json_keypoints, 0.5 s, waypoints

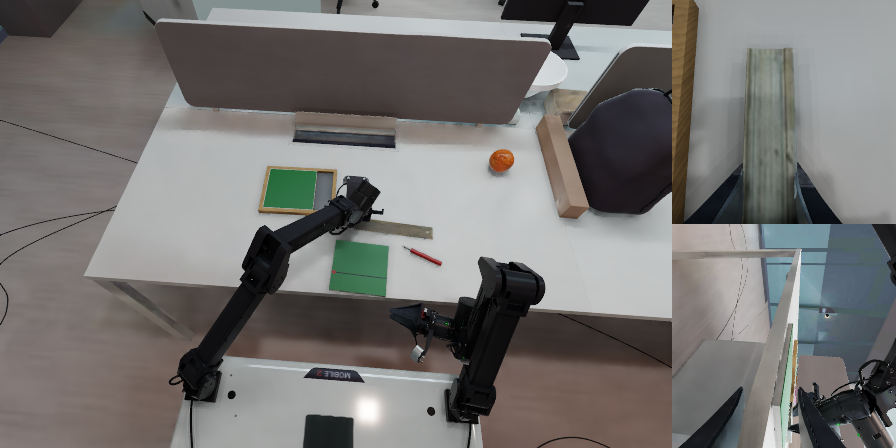R 207 -154 8, 24 96 -12, 2 12 99, 40. L 533 -28 15, 64 -2 -77, -3 -100 0, 35. Camera -101 -7 934, 53 3 -85, 7 -100 1
{"right": {"points": [178.4, -269.6, 23.2, 206.1, -157.7, -21.5, 207.3, -150.3, 38.1]}, "left": {"points": [456.0, -25.4, 107.1, 531.8, -55.2, 14.8, 533.7, -0.6, 14.9]}}

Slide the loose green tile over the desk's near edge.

{"right": {"points": [178.5, -269.6, 23.2, 206.1, -157.7, -22.1, 207.4, -150.2, 38.7]}, "left": {"points": [456.4, -27.3, 108.6, 533.9, -67.2, 17.9, 535.9, 8.3, 17.8]}}
